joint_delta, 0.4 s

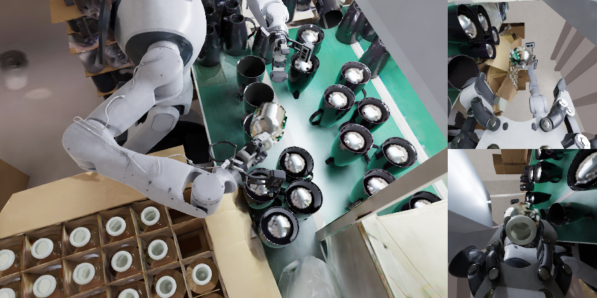R joints 2 41 -1 -108 80 -3 65, 279 -443 413, 71 67 -21, -14 -16 -98, 62. L joints 2 -63 6 -92 -80 -13 -26, 384 -162 398, -5 -100 0, 0 0 100, 120. Camera 129 -823 1147, 4 45 -89, 100 -8 0

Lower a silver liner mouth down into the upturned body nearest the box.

R527447434483527443459460 L514459480519513519526501
